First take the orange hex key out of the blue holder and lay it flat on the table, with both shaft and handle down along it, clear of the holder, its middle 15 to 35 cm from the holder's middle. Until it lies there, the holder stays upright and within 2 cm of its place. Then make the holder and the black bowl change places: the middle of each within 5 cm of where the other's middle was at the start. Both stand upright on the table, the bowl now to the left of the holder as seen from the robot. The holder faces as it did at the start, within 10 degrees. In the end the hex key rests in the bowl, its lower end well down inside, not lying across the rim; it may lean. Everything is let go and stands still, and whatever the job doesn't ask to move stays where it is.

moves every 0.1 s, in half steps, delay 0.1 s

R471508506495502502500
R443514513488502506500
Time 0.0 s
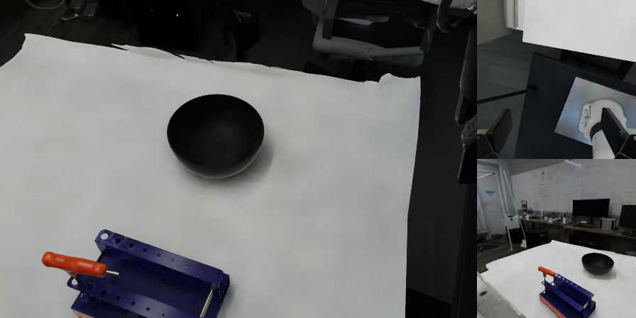C552 R551580288514596477514521597088e659513304

R439514513488502506500
R422518516483504508494
R410516517481504508494
R398516518478504509495
R392516522478504509500
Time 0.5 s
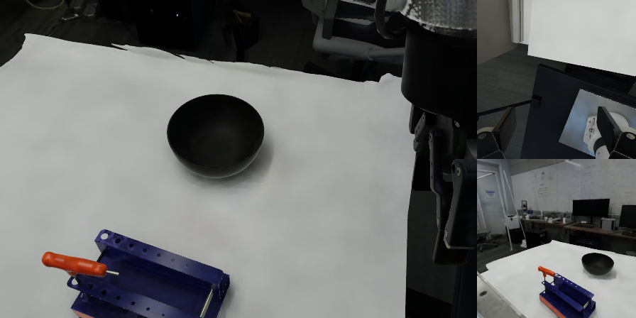C552 R541584291510595471515528595081e652511306

R388516522478504509500
R388516522478504509500
R388516522478504509494
R387516524478504509494
R387516524479504512495
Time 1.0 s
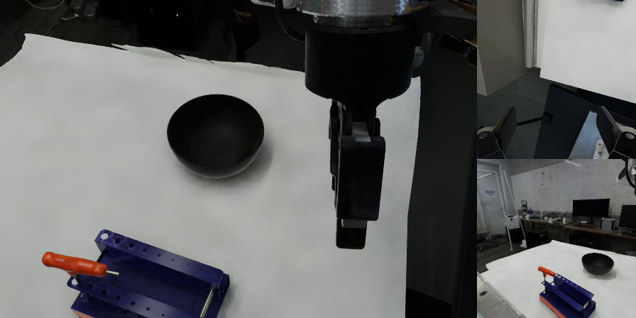C552 R524588294505591459516540590078e638508310

R384518525479504512500
R384518525479504512500
R387518524480504510500
R386518526480504510493
R384518525480504510493
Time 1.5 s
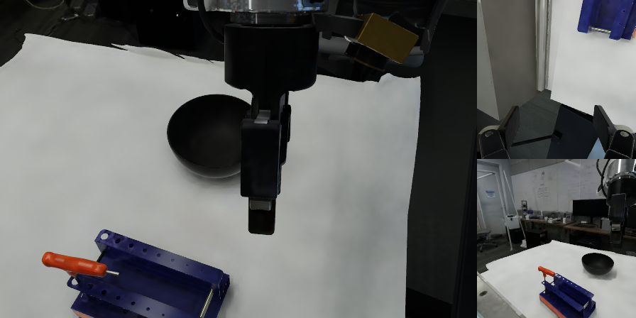C552 R507592298499585448516552584075e623508313

R383518527479504512495
R383522527479506512500
R383524529481506513500
R385526528481504511500
R388532527484504510494
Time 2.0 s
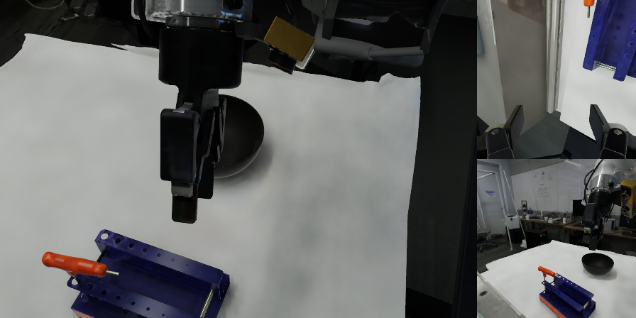C552 R490596302492578438516563576068e607511317

R391540526485504508494
R393544525487502509495
R399554526489502508500
R407556524492502507500
R417554521495502506500
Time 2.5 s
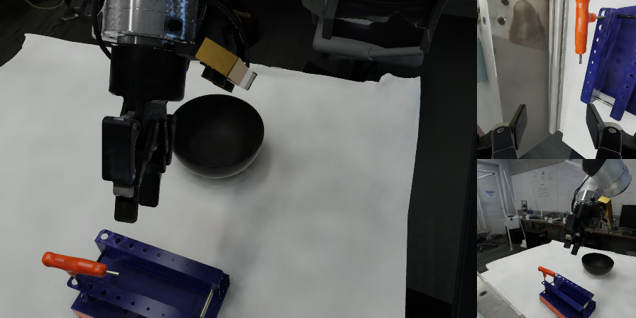C552 R474605306489572432515569571062e592518322

R428546517496502505500
R446528512
R453522511
R460516510
R463516509499500506500
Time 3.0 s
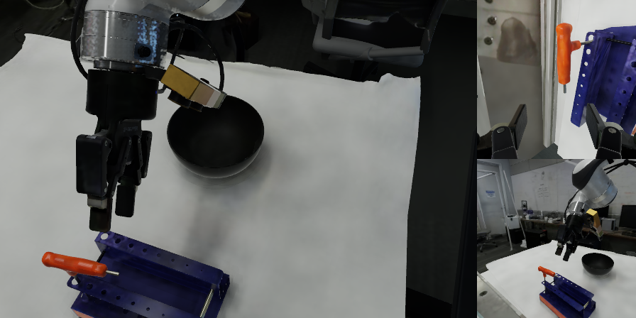C552 R466613308488571431515570570062e582525324

R467516509
R467516509
R470516508
R470516508
R470514508
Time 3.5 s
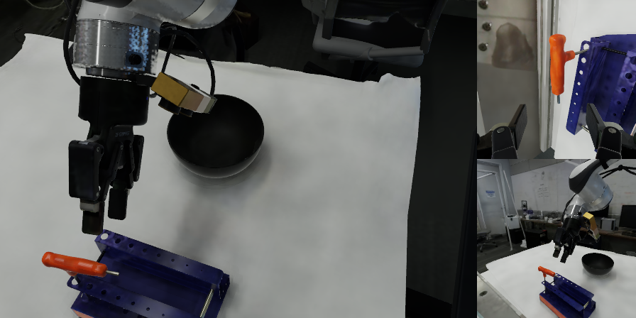C552 R463616308488571431514570570062e579527325

R473510505
R478506505
R480502504
R482500505
R482498505
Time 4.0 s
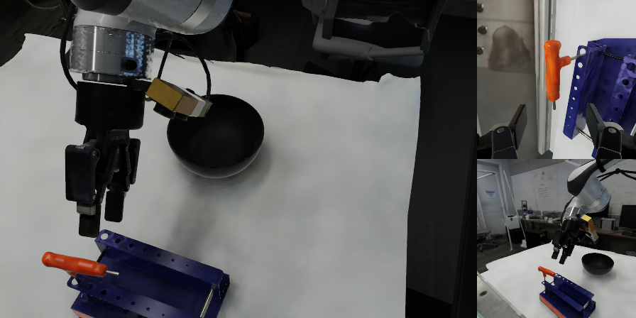C552 R461618309488571431514570570062e577529325

R483498503
R485498504
R485500504
R485500504
R485500504
R485500504
R485500504
R488500503
R490500502
R495500502
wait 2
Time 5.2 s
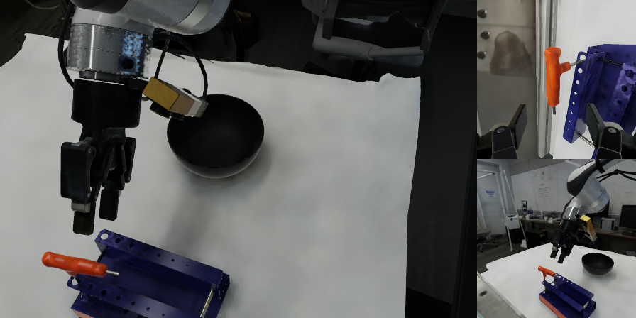C552 R460618309487571431513571570062e577530326

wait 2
R494516484
R491530472
R489542462
R492548456
R494548457
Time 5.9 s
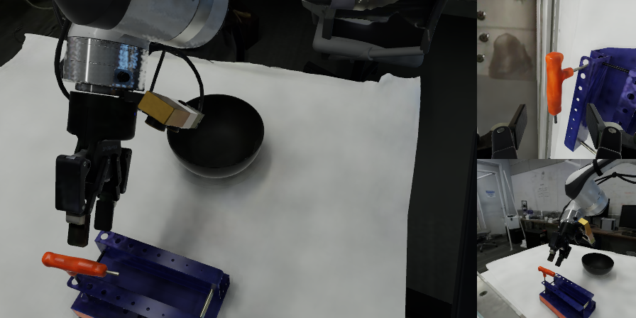C552 R458621306486570430513571569062e575531325

R497544459
R501530470501502498460
R506518483501502498460
R508508493503502499460
R510502498503502499460
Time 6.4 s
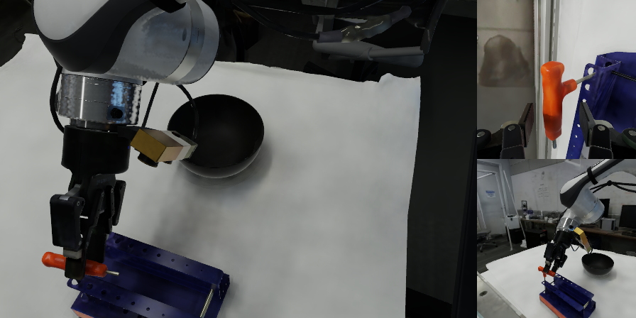C552 R456627300486570430513571569044e573533324

R510502498503500499460
R512502497503500499471
R512502497503500499481
R512502497503500499481
R512502497503500499481
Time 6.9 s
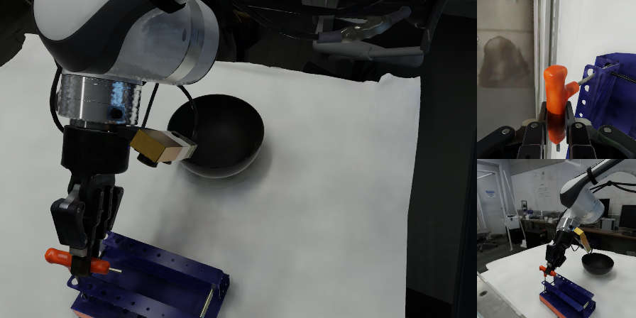C552 R456627300486570430513571569019e573533324

R512502497
R512502497
R512502497
R512502499
R512468499
R511434501
R508396502
R511366501
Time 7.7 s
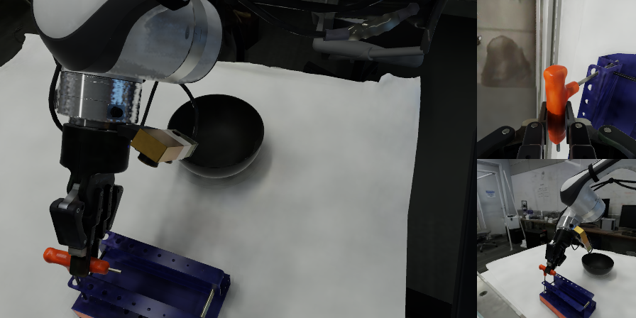C552 R456624300485571431513571570019e574531323

R512360503
R511366505
R508408506501498494490
R506450507501498494490
R506482507500498491490
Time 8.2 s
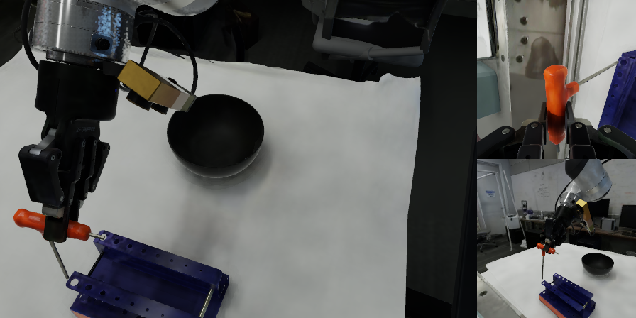C552 R457602299483570431512571569019e581525322

R506498507500498491490
R504500506500498491490
R504500506500498491490
R504500506500498491490
R504500506500496491490
R504500506500496491490
R503500508502498492490
R501500507502498492490
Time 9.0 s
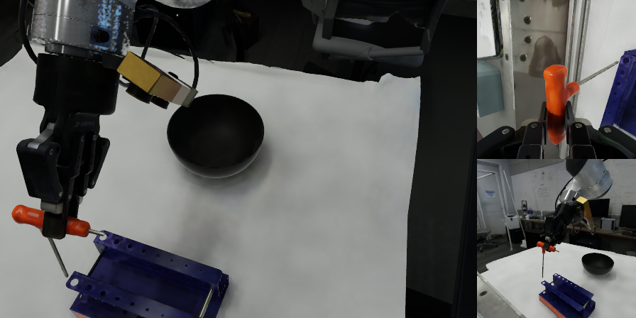C552 R457601299483570430512572569019e582525322

R501500507502498492490
R501498507502498492490
R501498507502498492490
R501498507502498492490
R501498507502498492490
R501498507502498492490
R497496505501498494490
R495496506
R494498504
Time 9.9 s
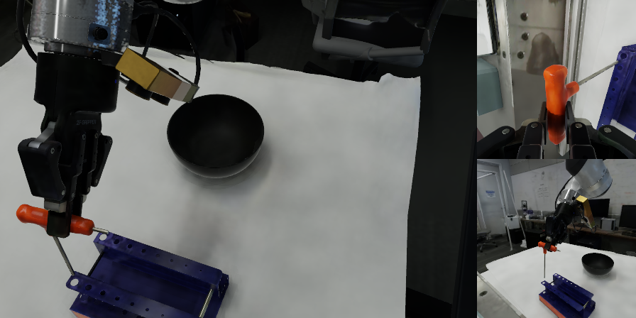C552 R458601299485571431514570570019e581525322

R494502504
R495502502
R496500503
R496500503
R496500503
R496500503
R518504509509500495490
R539506516520500494490
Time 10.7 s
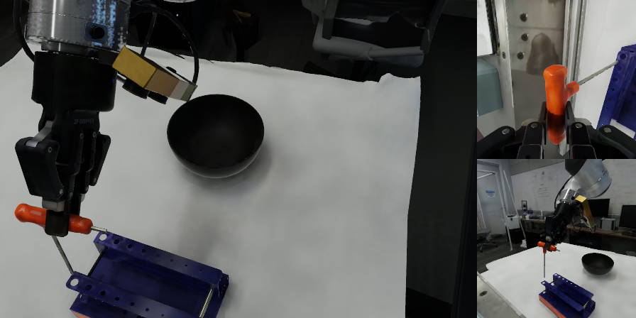C552 R458601300486571431514570570019e581525322

R565508522533502491490
R587506521541504488490
R602506522547508489490
R610506521551508491490
R613510523550508493490
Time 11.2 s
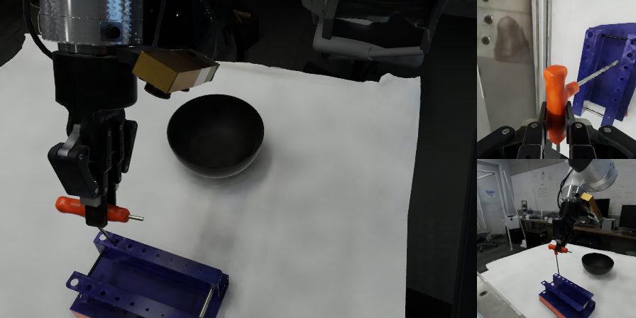C552 R468604305493586449520552583019e587521319

R615514523550508493490
R614520525549508494490
R612526524549508494490
R609532523549506494490
R607536522549506494490
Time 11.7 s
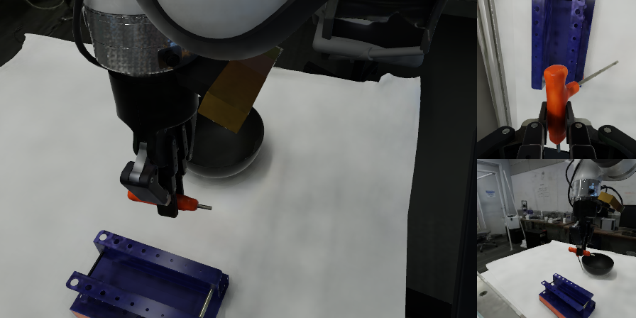C552 R486607311501598480526520595019e601513314

R602542519547504494490
R598548517547504494490
R572536507531502499490
R568542506531502499490
R568546510534500498490
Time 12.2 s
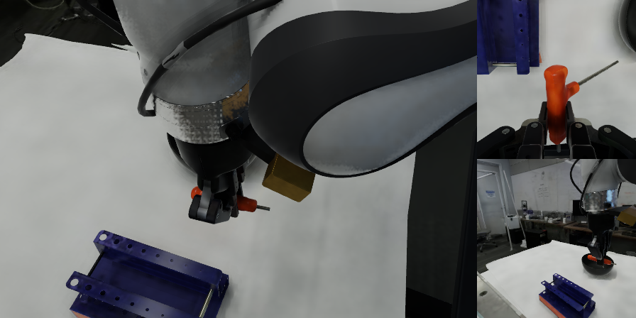C552 R501614316509599509530489595019e609511312

R558538508527500499490
R562548505529500498490
R564554506532500497490
R556548504528498498490
R561556502529498496490
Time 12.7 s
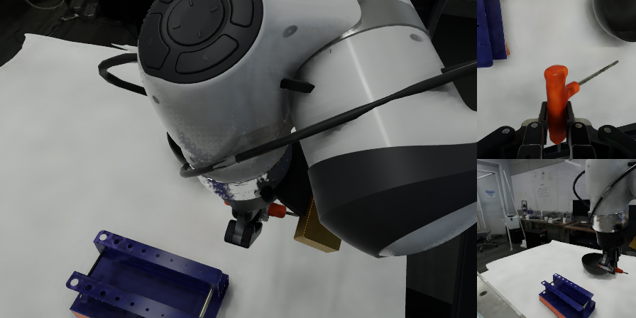C552 R511623319514594530531467589019e610510311

R564560506532498493490
R556554504528498493490
R559564506528500491490
R561568507531500490490
R555560506527500490490
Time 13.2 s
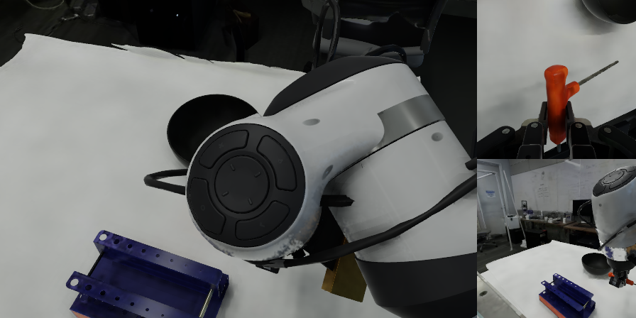C552 R520632322518586547531449581019e607511309

R544570501521500492490
R532572497514498493490
R523562498509498495490
R516560494
R511556492
